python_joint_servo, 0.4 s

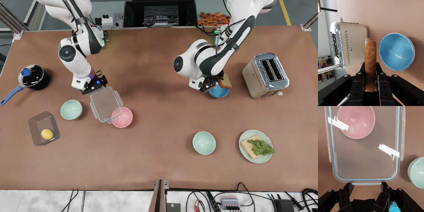R joints 7 -2 13 -141 1 140 -9, 445 -362 152, 1 0 -100, 47 -88 0, 69. L joints -5 23 -40 -113 39 83 -72, 406 358 200, -13 76 -64, 11 -63 -77, 20. Camera 859 21 1038, -32 -2 -95, 0 100 -2
right.servo_j([0.121, -0.031, 0.221, -2.461, 0.015, 2.436, -0.152])
right.gripper.move(0.069)
left.servo_j([-0.093, 0.397, -0.694, -1.964, 0.680, 1.442, -1.253])
left.gripper.move(0.020)

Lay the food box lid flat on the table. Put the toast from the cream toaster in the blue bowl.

right.servo_j([0.160, -0.022, 0.245, -2.447, 0.013, 2.428, -0.087])
right.gripper.move(0.029)
left.servo_j([-0.105, 0.449, -0.678, -1.973, 0.703, 1.479, -1.291])
